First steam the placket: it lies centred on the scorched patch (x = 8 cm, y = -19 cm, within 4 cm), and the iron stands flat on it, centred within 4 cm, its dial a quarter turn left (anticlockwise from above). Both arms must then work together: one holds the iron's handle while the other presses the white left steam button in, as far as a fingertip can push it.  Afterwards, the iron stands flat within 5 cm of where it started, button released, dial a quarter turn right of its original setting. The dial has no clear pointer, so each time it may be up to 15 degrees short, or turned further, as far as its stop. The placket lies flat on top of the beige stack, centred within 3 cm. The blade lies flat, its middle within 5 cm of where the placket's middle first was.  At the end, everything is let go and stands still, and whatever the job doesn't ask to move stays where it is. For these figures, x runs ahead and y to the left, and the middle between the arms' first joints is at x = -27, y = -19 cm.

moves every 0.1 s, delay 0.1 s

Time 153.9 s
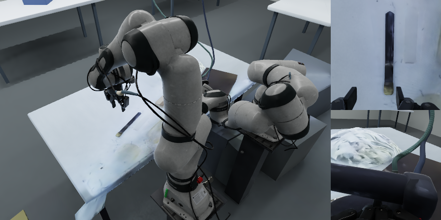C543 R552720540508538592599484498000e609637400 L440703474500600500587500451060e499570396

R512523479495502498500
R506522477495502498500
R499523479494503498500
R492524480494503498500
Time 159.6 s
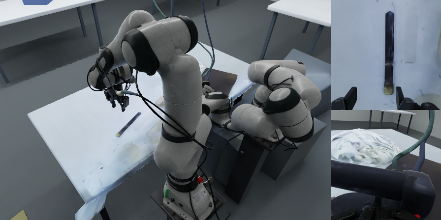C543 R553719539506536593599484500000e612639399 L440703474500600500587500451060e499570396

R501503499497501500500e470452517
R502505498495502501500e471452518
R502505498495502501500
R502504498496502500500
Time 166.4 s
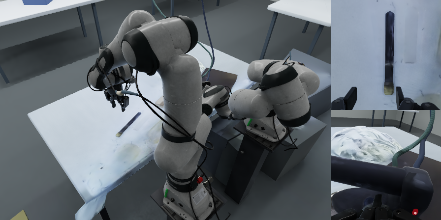C543 R553720537505539592598483502000e606623404 L440703474500600500587500451060e499570396

R505511490499503499500
R503511488498503499500
R502511489498503499500
R502511489498503499500
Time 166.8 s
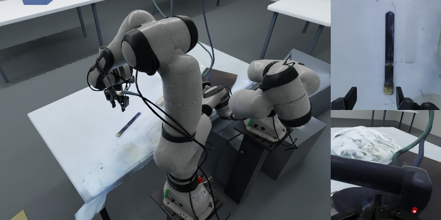C543 R553720536505538592598483502000e606622404 L440703474500600500587500451060e499570396

R502511489498502499500
R502512490498502499500
R502512490
R500500500500500500500
hold
R500499500
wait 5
R500504497498501500500
R500511494495503500500
R491513494495503500500
R482515494494503500500
R478515498495502500500
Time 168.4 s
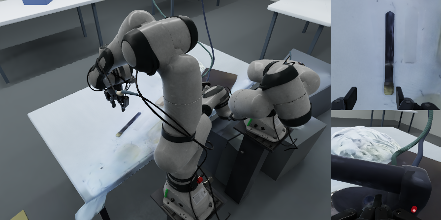C543 R553720536506539592598483501000e606622404 L440703474500600500587500451060e499570396

R474515502495502500500
R477512506495501499500
R480509509495500499500
R489508511496500499500e478503508
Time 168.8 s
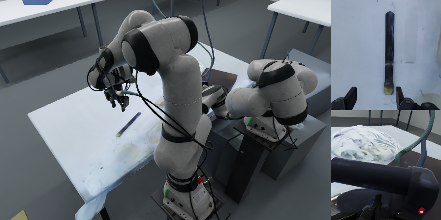C543 R551720537507540591599484499000e603621406 L440703474500600500587500451060e499570396

R495509513496499498500
R504510512497499498500
R512508509497499498500e492504502
R518508506498499498500
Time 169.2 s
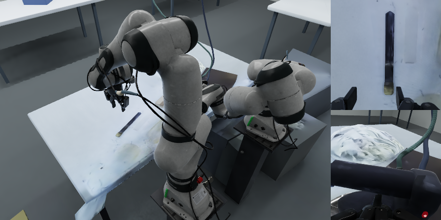C543 R550720538507541591599484500000e602621406 L440703474500600500587500451060e499570396

R524508502498500498500
R525505497499500497500
R524505492499501497500
R518507488e513493498
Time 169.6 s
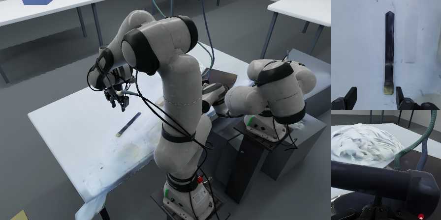C543 R552720539506542591599484500000e603621406 L440703474500600500587500451060e499570396

R514507484
R503508484
R495509486
R488510491
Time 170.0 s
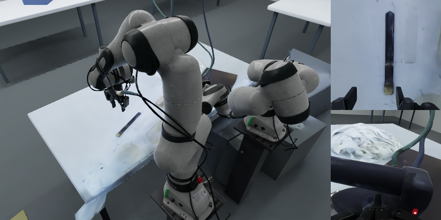C543 R553720536506541591599483502000e605620405 L440703474500600500587500451060e499570396

R480511494
R477512499
R475512504
R479511508
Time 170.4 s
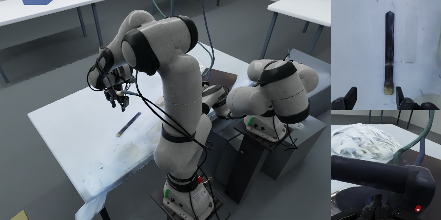C543 R552720536508541591599483499000e604620406 L440703474500600500587500451060e499570396

R483511512
R491511515e477512506
R496513517
R505514517e480514503
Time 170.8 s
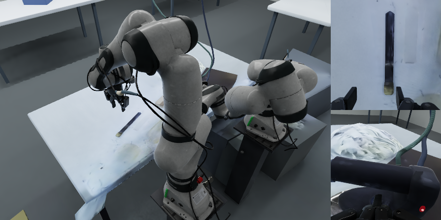C543 R551720536508541591599483499000e603619406 L440703474500600500587500451060e499570396

R512514516
R518515513e489512500
R523516510
R524515505e498508498
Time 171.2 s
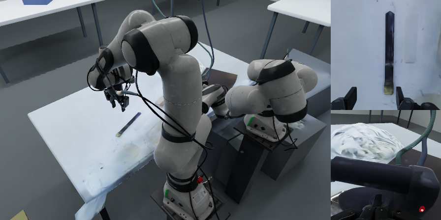C543 R551720536507542591599483500000e603619406 L440703474500600500587500451060e499570396

R525514501
R521512497
R516512494
R506514493
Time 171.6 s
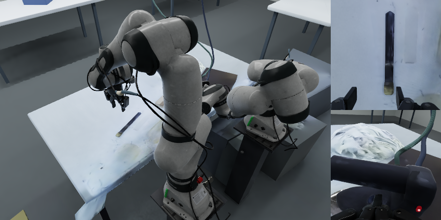C543 R552720536505541591599484502001e605620406 L440703474500600500587500451060e499570396

R497515492498502499500
R490515494498502499500
R483515496498502499500
R480515500
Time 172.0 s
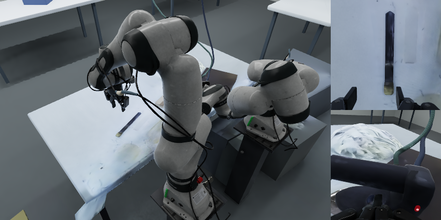C543 R552720536506541591599483501000e604620406 L440703474500600500587500451060e499570396

R477515505
R481514509
R485512512
R494513514498499498500
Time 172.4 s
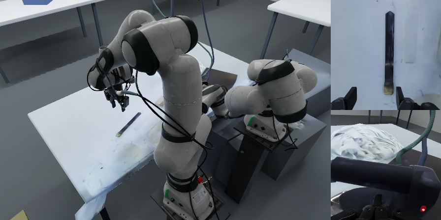C543 R550720536508541591599484499000e603620406 L440703474500600500587500451060e499570396

R502512515498499498500e482512504
R509511515
R517509513
R523508509
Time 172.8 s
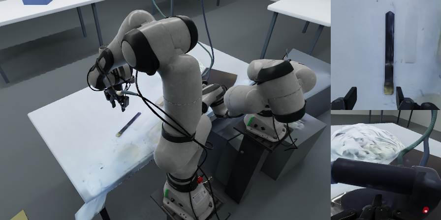C543 R550720537506542590599485500000e602619407 L440703474500600500587500451060e499570396

R528505505499500497500
R528504501500501497500
R527505496500502496500
R516507492499502497500
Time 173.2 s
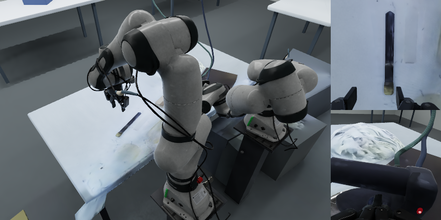C543 R554720537506542591599484501001e604619406 L440703474500600500587500451060e499570396

R505508488
R497509489
R490511489
R483511492
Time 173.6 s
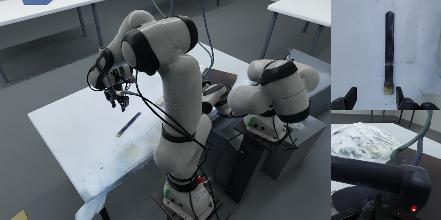C543 R554720536506542591599483501000e605619406 L440703474500600500587500451060e499570396

R477513496
R476513501
R475515506
R480516510
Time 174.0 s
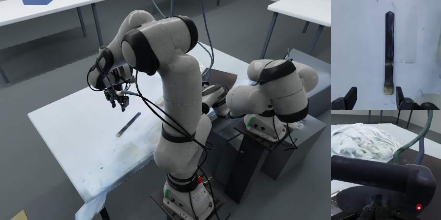C543 R552720536508541591599483499000e604619406 L440703474500600500587500451060e499570396

R486514513
R495515513
R502514515e482516502
R509514514e487515501
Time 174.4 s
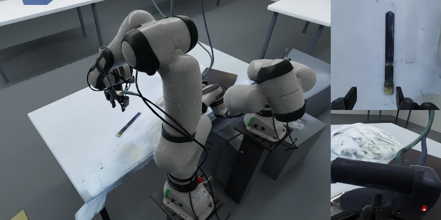C543 R550720537508542590599484498000e602619407 L440703474500600500587500451060e499570396

R518513512e492513499
R522512508
R526509505
R527507504
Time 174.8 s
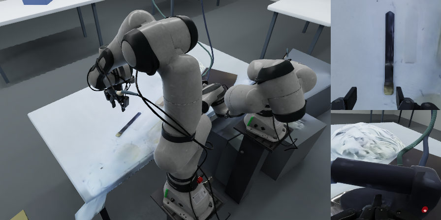C543 R550720537506543590599485501001e602619407 L440703474500600500587500451060e499570396

R526507500500502497500
R524506497500502498500
R521507496499502498500
R518506494499502498500
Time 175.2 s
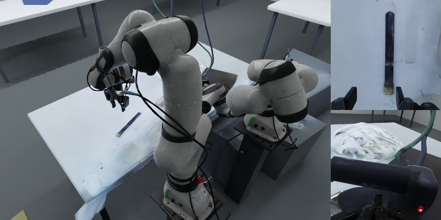C543 R552720537505542590599484502001e604619406 L440703474500600500587500451060e499570396

R513505494499502498500
R507507493499502498500
R503506492499502498500
R502506492499502498500
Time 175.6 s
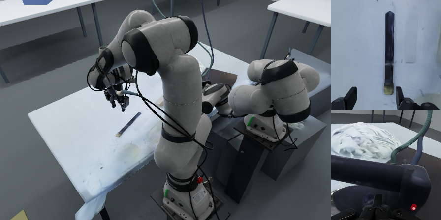C543 R554720536505542591599484502001e605619406 L440703474500600500587500451060e499570396

R502506492
R502506493
R502506493
R500500500500500500500
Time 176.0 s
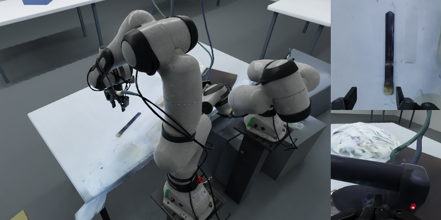C543 R554720536506542591599483502001e605619406 L440703474500600500587500451060e499570396

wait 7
R499498501502500500500
R499496502504499499500
R498496504504499499500
R497496507504499499500
R496497510504499499500
R496497510504500499500
R496497510504500499500
R495497509503500499500
R495497509503500499500
R495497509503500499500
R496497509503500499500
R496497508503499499500
R497497505
R498497502
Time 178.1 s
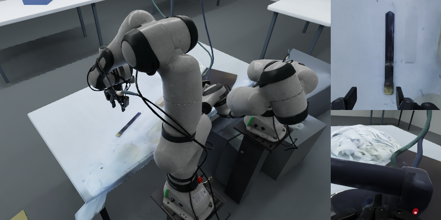C543 R554719538506540592598483501001e604621405 L440703474500600500587500451060e499570396

R498498499
R498499497
R498500497
R498500497
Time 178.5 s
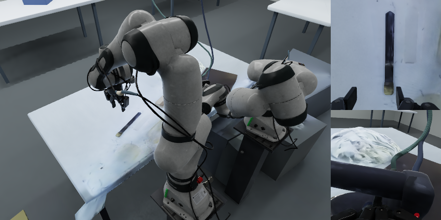C543 R553719539506538592598482501001e604622405 L440703474500600500587500451060e499570396

R499500497
R500499498
R500499498
R501499498
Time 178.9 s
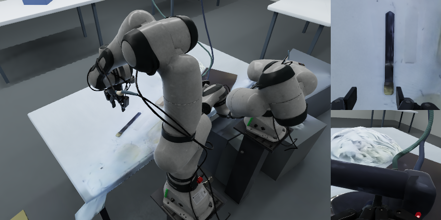C543 R553719539505539592598482502001e604622405 L440703474500600500587500451060e499570396

hold
hold
R502499500
R502499500
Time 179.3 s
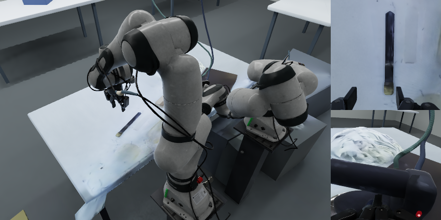C543 R552719538505539592598482502001e604622405 L440703474500600500587500451060e499570396

R502499501
R502499500
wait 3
Re506510495
Re513522489
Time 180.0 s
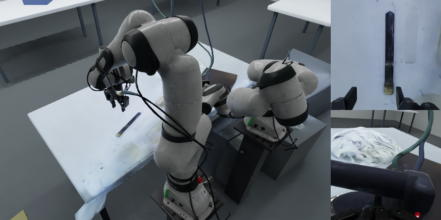C543 R553719538505539592598482502001e605623404 L440703474500600500587500451060e499570396

Re520535484
hold
R498498505504499500500
R499497507504499500500
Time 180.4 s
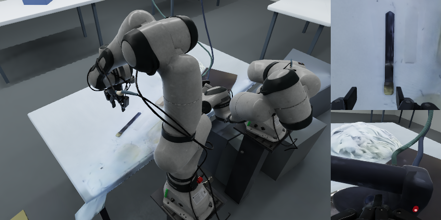C543 R553719537506541591598482502001e608626403 L440703474500600500587500451060e499570396

R499499505
R499501502
R498503498
R498504497
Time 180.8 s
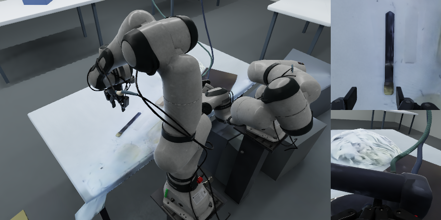C543 R554718539505538593598482502001e610631401 L440703474500600500587500451060e499570396

R499504497
R500503498
R501503498
R501503499
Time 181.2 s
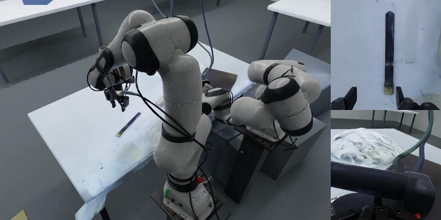C543 R553718539505538592598482502001e610632401 L440703474500600500587500451060e499570396

R502503499
R502502499
R502502499
R502502499
R502502500
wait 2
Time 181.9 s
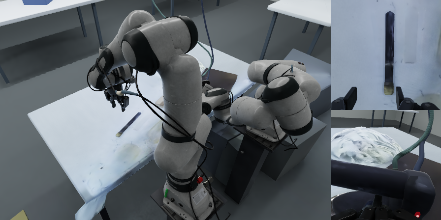C543 R553719538505539592598482502001e609631401 L440703474500600500587500451060e499570396

hold
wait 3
R500502498
R500506497
R500511495499500500500
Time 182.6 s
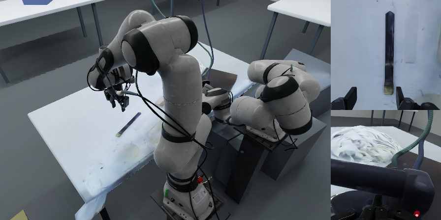C543 R553719538505540592598482502001e609631401 L440703474500600500587500451060e499570396

R500515494498500501500
R494517489
R488519484497500500500
R482519487497500500500
R475518490497500501500
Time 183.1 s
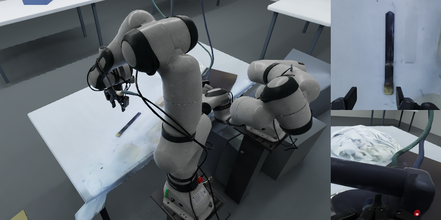C543 R553720538506539592598482501000e609631401 L440703474500600500587500451060e499570396

R474517496497499501500
R472515501497498501500
R480513505497498500500
R488514508498498500500
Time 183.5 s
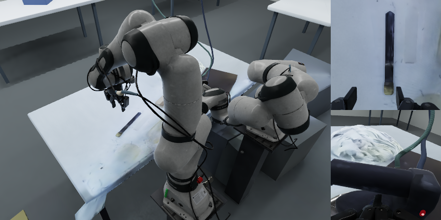C543 R551720539508540591598482500000e607631402 L440703474500600500587500451060e499570396

R499512508498497500500
R509513507498497500500e491506502
R517514504499497500500
R524514500
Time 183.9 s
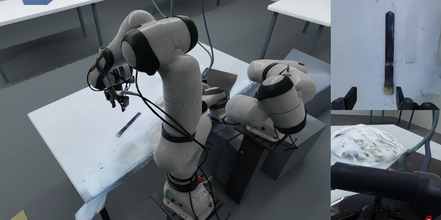C543 R550720540506541591599483501000e605631402 L440703474500600500587500451060e499570396

R527515494
R529516488
R523516483
R517518479
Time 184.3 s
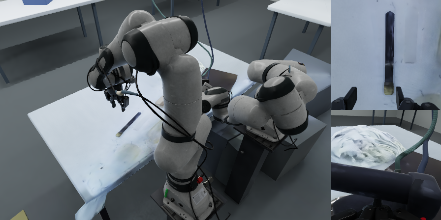C543 R553720540504541591599483503001e607631402 L440703474500600500587500451060e499570396

R507519478
R497519478
R488519481497502500500
R480519484497501500500
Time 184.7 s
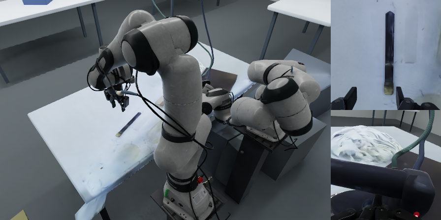C543 R554720539505539592598482502000e609632401 L440703474500600500587500451060e499570396

R476518489497500501500
R472518494497499501500
R473518499497498501500
R477516504497498500500
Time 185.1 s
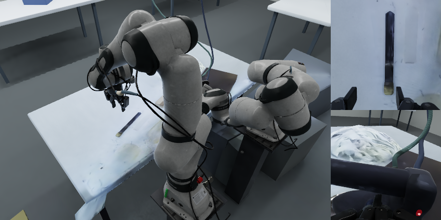C543 R552720538508540592598482500000e608632401 L440703474500600500587500451060e499570396

R486516507497497500500e477506507
R493517510497497500500
R503516508498497500500e484505504
R511516507498497500500
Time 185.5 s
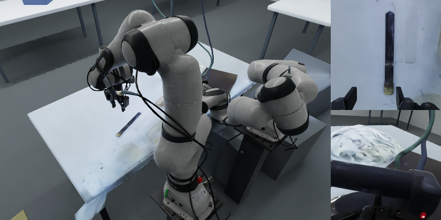C543 R551720540507540591598483500000e607632402 L440703474500600500587500451060e499570396

R519515500
R524515493
R523515487
R522514481e520493496
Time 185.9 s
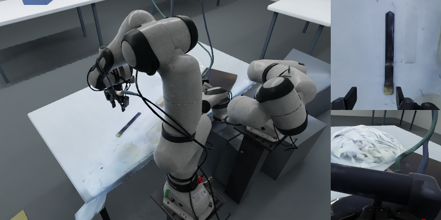C543 R552720541505541591599483502000e606632402 L440703474500600500587500451060e499570396

R516515477
R508515475
R497514477
R488513480497502501500
